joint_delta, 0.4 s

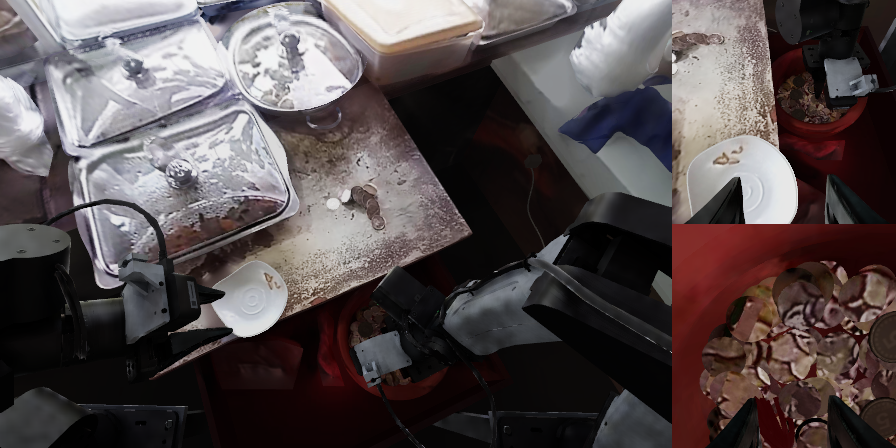R joints 51 115 30 1 -11 -63, 126 -101 -105, -8 21 -98, 91 42 2, 35. L joints -22 34 23 -37 37 32, 140 141 138, 26 -76 -59, -94 -34 2, 42. Camera 56 -2 566, 42 1 -91, 2 -100 -1

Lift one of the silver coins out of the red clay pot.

R516546517527478515499 L503496502501502503499
